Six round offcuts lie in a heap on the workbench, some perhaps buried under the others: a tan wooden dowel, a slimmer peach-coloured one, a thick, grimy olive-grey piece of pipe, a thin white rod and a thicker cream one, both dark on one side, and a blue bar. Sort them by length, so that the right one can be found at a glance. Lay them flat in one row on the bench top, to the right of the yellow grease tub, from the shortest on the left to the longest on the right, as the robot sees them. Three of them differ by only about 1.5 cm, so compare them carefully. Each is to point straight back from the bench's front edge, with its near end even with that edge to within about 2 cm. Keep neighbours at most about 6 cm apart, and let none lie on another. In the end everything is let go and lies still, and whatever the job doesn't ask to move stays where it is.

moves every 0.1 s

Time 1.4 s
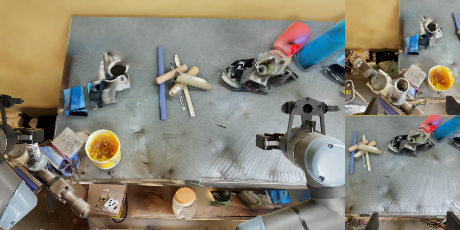C565 R567730347502587550600499498087 L410730350499588548600501500088

R498503506500499500472
R497507511500497500472
R492517528500492500472
R488527542499488499490
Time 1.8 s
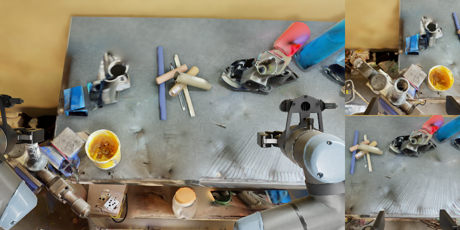C565 R566732350500587550600499500066 L410730350499588548600501500088

R483538560499480499486
R479546573498473499500
R477552583498466498500
R476556588498461498500
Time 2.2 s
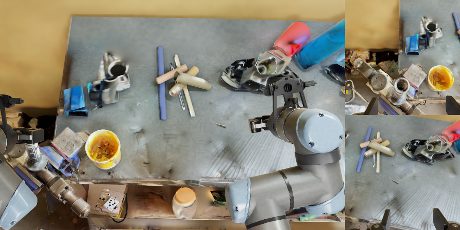C565 R560742366491588547598498521059 L410730350499588548600501500088

R475557591498457498500
R475558592498454498500
R474560592498452498500
R475561592498451499500
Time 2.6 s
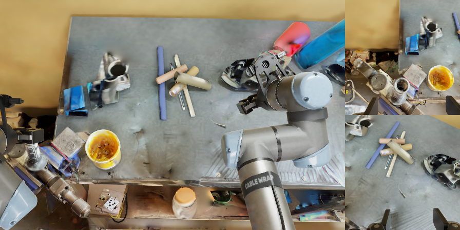C565 R553756388477589539583498556059 L410730350499588548600501500088

R475564590498450499500
R475566589498450499500
R476570586498452499500
R477573583498453498500
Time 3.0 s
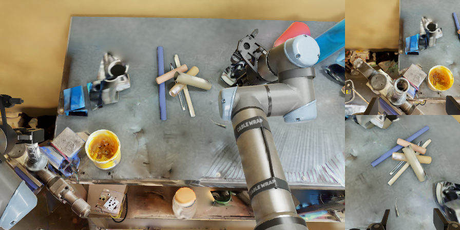C565 R546772409465590524553498585059 L410730350499588548600501500088

R478577578498457498500
R480580574498460498500
R483575562498467499500
R485569552498473499500
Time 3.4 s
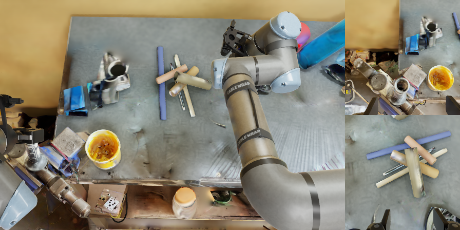C565 R541790427460591510522499597059 L410730350499588548600501500088

R488555537499481500500
R491542526499487500500
R494528517499492500500
R496518510500495500500
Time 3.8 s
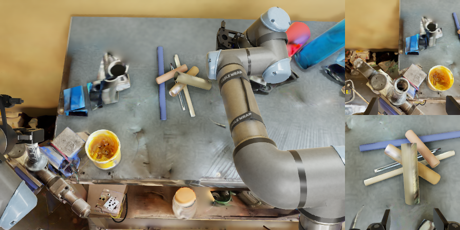C565 R539801434460591504510500600059 L410730350499588548600501500088

R498510506
R498506503
R499503502
R499501502
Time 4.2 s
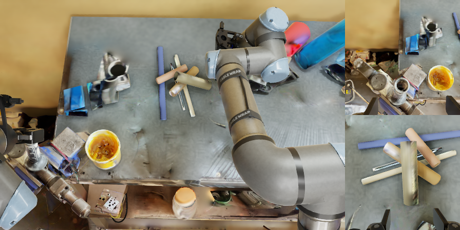C565 R539803435460591503508500600059 L410730350499588548600501500088

hold
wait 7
R496505501
R492509502
R482524504500498501500
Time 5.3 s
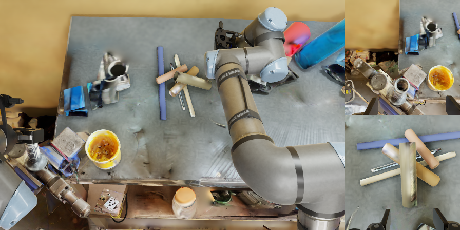C565 R538804436459591504507499600059 L410730350499588548600501500088

R474538506500496501500
R470550505499495501500
R468558504499495501500
R472554503499497501500
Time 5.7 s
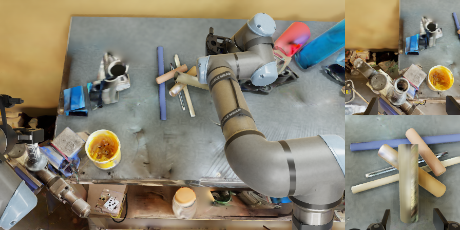C565 R531814437459591502504500600059 L410730350499588548600501500088

R477548501
R483537500
R488528500
R492520499
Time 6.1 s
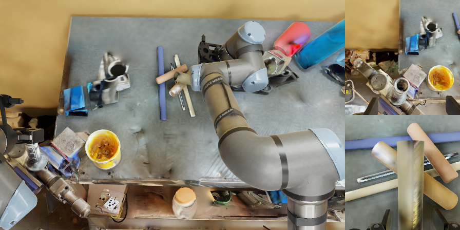C565 R526824437458591501503500600059 L410730350499588548600501500088

R494514499
R497509499
R498506499
R499504499500500500460
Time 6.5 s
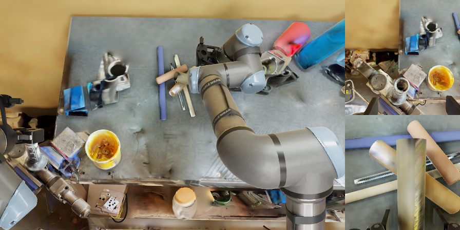C565 R525826437458591501503500600059 L410730350499588548600501500088

R500502499500500500460
R500497499500500500460
R500493499
R501480499499500491460
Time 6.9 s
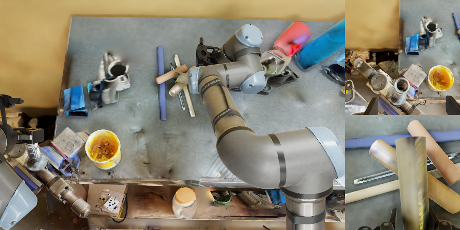C565 R525826437458591501503500600043 L410730350499588548600501500088

R502467499499500483460
R503456500499500473460
R503449501499500466460
R503454500499500469490
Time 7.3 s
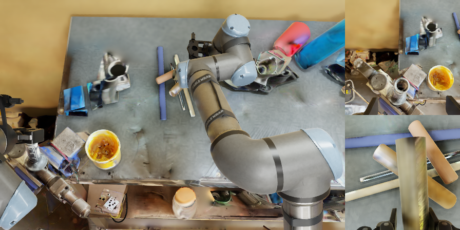C565 R525818437476597500503501600043 L410730350499588548600501500088

R503461500499500475490
R502471500500500483490
R502479501500500490490
R501486501500500494490
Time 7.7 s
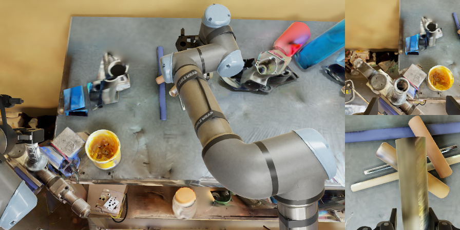C565 R526811437493600500503500600043 L410730350499588548600501500088

R501491501
R501494501
R500495501
R500496501
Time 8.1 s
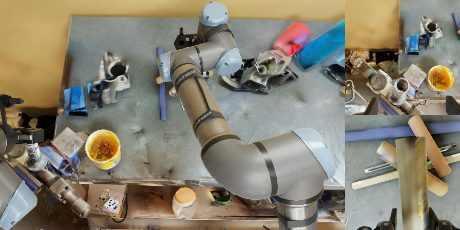C565 R526810437495600500503501600043 L410730350499588548600501500088

R500496501
R500497500
hold
hold
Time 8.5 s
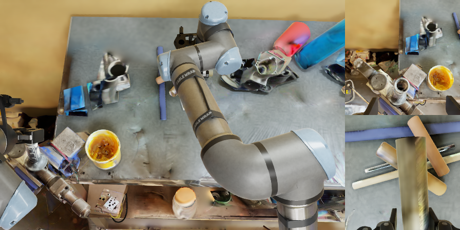C565 R526809437495600500503500600043 L410730350499588548600501500088

hold
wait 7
R498500494500502500490
R495500488500504500490
R487500469500512500490
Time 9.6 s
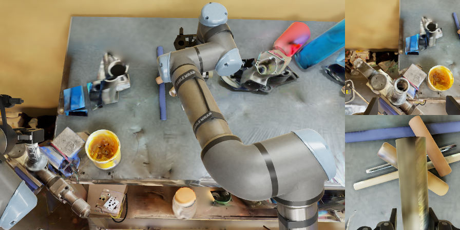C565 R526809436495600500504500600043 L410730350499588548600501500088

R480499453500520500490
R472499432499534499490
R466499417499545499490
R462499406499556499490
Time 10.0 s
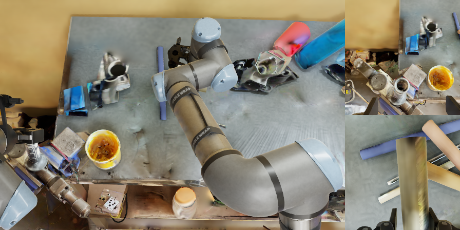C565 R520809421496600500529501596043 L410730350499588548600501500088

R460499400499564498490
R459500397498569498490
R459500395498572498490
R458503394498572498490
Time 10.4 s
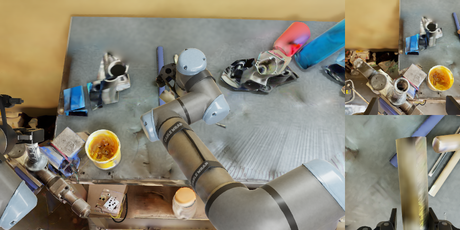C565 R510809397498600501574501567043 L410730350499588548600501500088

R458506393498571498490
R460515399499564498490
R463524405499557498490
R471537424499544499490
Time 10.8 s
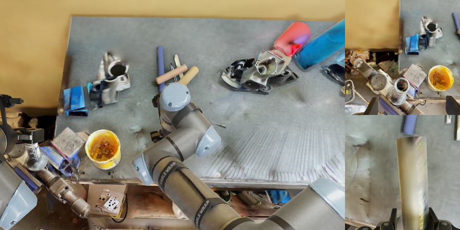C565 R501812373500600500598500520043 L410730350499588548600501500088

R479548444499532499490
R488549465500519500490
R493548480500511500490
R497540490500505500490
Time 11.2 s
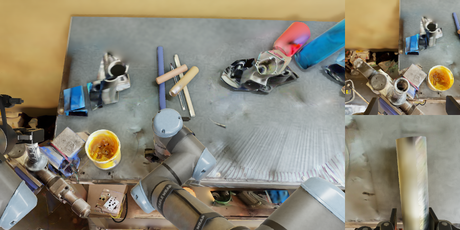C565 R498823362500600500600500499043 L410730350499588548600501500088

R498532495
R499522498
R500516499
R500510500500501500514
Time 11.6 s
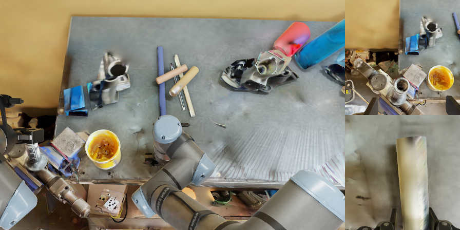C565 R497829361500600500600500498043 L410730350499588548600501500088

R500506500500500500509
R500504500500500500509
R500502500500500499509
R500502500500500499508
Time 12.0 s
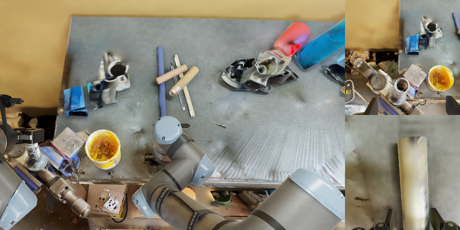C565 R497830361500600500600500498052 L410730350499588548600501500088

hold
hold
hold
hold
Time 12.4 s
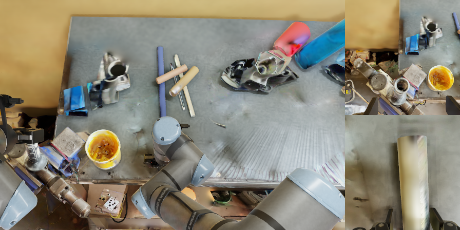C565 R497831361501600500600499498052 L410730350499588548600501500088

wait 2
R500493500
R500486500
R500469501
R500454502
R500446514500505501488
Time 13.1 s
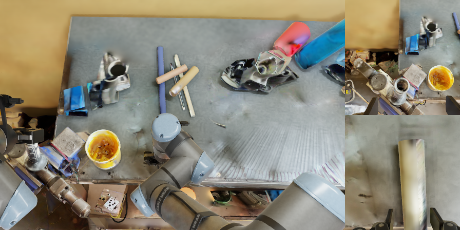C565 R497825361501600500600499498052 L410730350499588548600501500088

R501443526500509500488
R502449549501517500488
R502456569501524500490
R503468587501532500500
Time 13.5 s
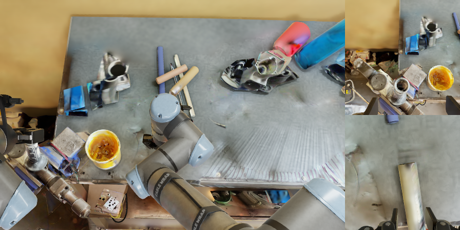C565 R497812372501600500599499486040 L410730350499588548600501500088

R503478599501537499500
R504485606502542499500
R504490610502545499500
R505493611502546499500
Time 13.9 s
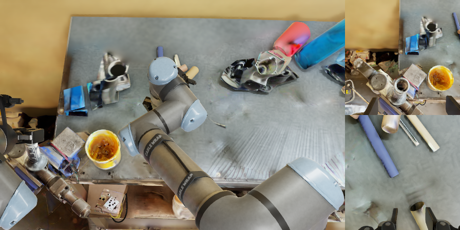C565 R496808396502600501589499454040 L410730350499588548600501500088

R505495612502547499500
R505496611502544499500
R505496610502542499500
R504497598501534499500
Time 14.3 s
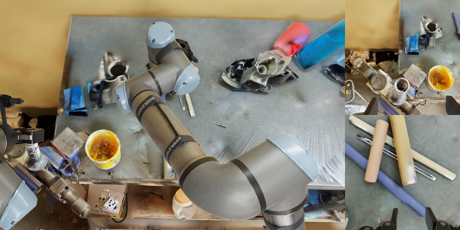C565 R496806423503600502566499425040 L410730350499588548600501500088

R504497587501528499500
R504498566500519499500
R504499548500513499500
R503500531500508500500
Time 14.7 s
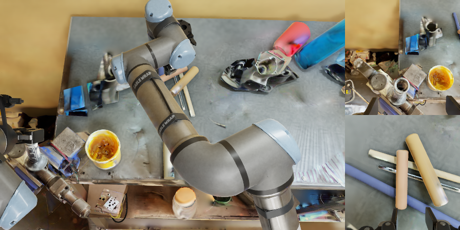C565 R496806441505600502551499414040 L410730350499588548600501500088

R503500520500505500500
R502500511
R502500506
R502501503
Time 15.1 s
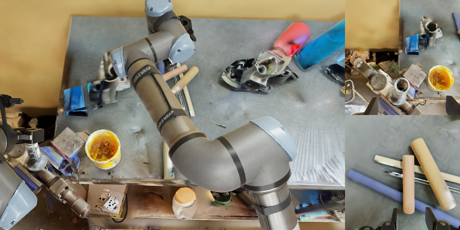C565 R496806445505600502548499412040 L410730350499588548600501500088

R502501502
hold
hold
hold
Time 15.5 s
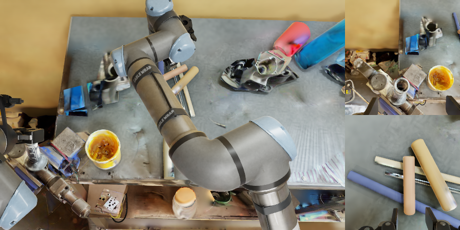C565 R496806445505600502548499412040 L410730350499588548600501500088

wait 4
R503506501
R506513502
R511533504
R515551506500499500500
R513557505
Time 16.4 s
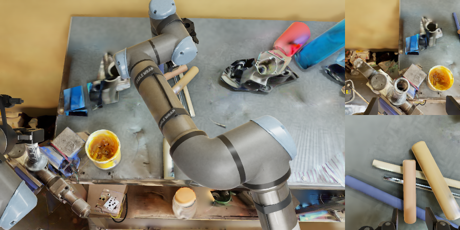C565 R498812446504600502548500412040 L410730350499588548600501500088

R510558504
R507548502
R504538501
R502527500
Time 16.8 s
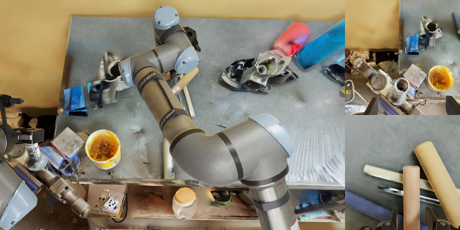C565 R500824447504600502548500412040 L410730350499588548600501500088

R501519500
R501512500
R501508500
R501504500500499500460
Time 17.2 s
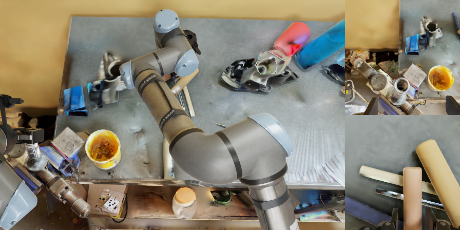C565 R501828447504600502548500412040 L410730350499588548600501500088

R500502499500499500460
R500497499500500500460
R500492499
R500478500499500501474
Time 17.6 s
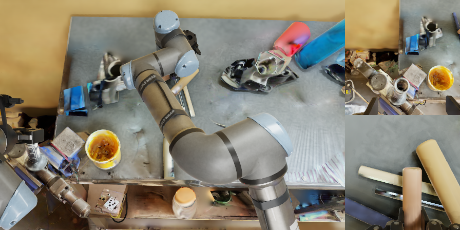C565 R501828447504600502549499413023 L410730350499588548600501500088

R500465500499500502477
R499454501499500503477
R499447501499500504477
R499453500499500504490
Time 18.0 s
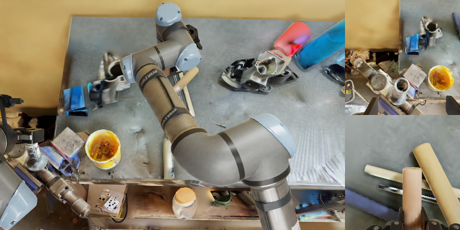C565 R501819447502600500549499413023 L410730350499588548600501500088

R499461500499500503490
R500471500
R500479501
R500486501
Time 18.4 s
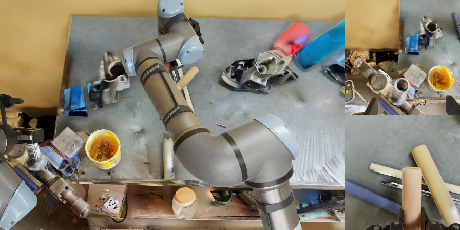C565 R501813447501600499549499413023 L410730350499588548600501500088

R499490501
R499493501
R499494500
R499495500
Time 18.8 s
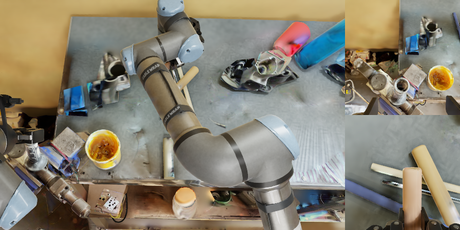C565 R501812447500600499549499413023 L410730350499588548600501500088

R500495500
R500496500
R500498500
hold
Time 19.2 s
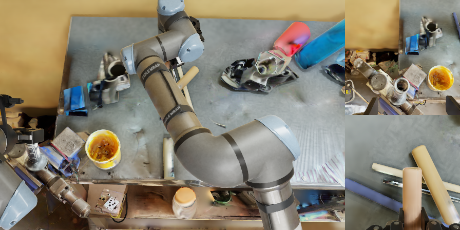C565 R501810447500600500549499413023 L410730350499588548600501500088

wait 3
R498501493500499500490
R497501487500497500490
R492501467500492500490
R487501450500486500490
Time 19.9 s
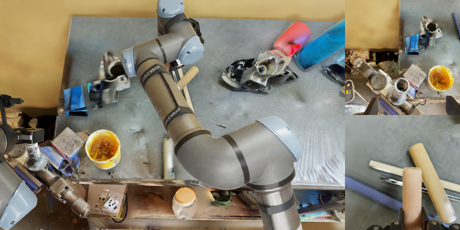C565 R500810444500600500551500414023 L410730350499588548600501500088

R483501428500478500490
R479501412500470500490
R477501400500463500490
R476501393500457500490
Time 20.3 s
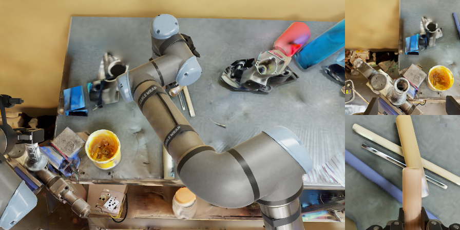C565 R496810424500600500569500428023 L410730350499588548600501500088

R476501390500454500490
R476501388500452500490
R476503388500452500490
R476506388500453500490
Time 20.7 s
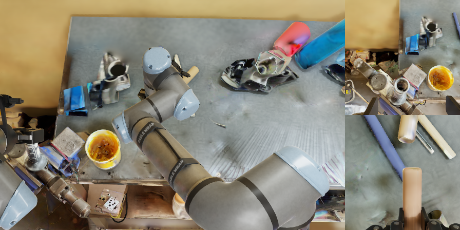C565 R490810398500600500591500459023 L410730350499588548600501500088

R477514394500459500490
R478522400500464500490
R483535422500473500490
R488545441500480500490
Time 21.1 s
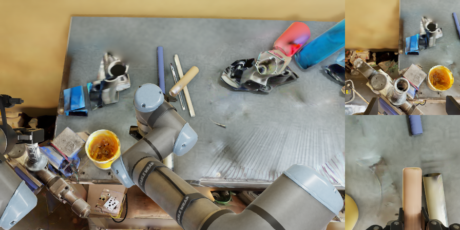C565 R486815374500600500599500489023 L410730350499588548600501500088

R493548462500488500490
R496547478500493500490
R498540488499496500490
R500532493
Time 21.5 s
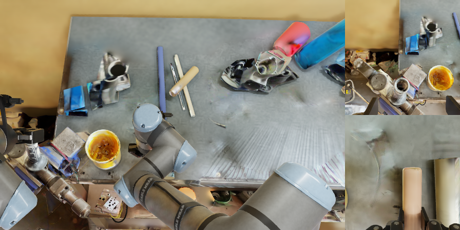C565 R484825367500600500600500497023 L410730350499588548600501500088

R500524496
R500517498
R500512498500500499514
R500508499500500499509
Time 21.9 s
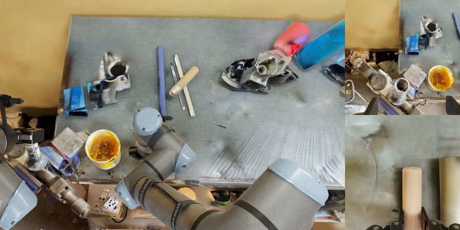C565 R484829367500600500600500497023 L410730350499588548600501500088

R501505499500500499509
R501504499500500499509
R501503499500500500506
R501502499
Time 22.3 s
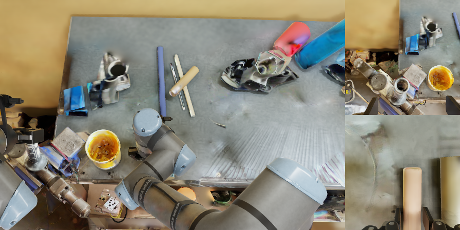C565 R484830367500600500600500497032 L410730350499588548600501500088

R501502499
hold
hold
hold
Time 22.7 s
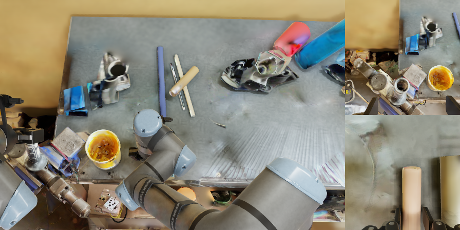C565 R485831366500600500600500497032 L410730350499588548600501500088

hold
R500492500
R500485500
R500466502500500500512
R500450504500501500512
R506442519499504500512
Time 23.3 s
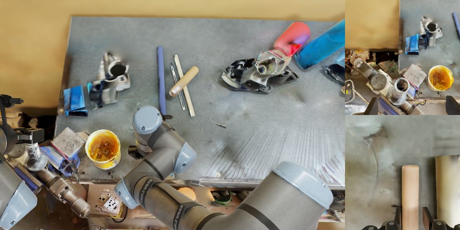C565 R485824367500600500600500497037 L410730350499588548600501500088

R512440532499507500512
R523448556497513501500
R531456575496517502500
R538468590495522502500
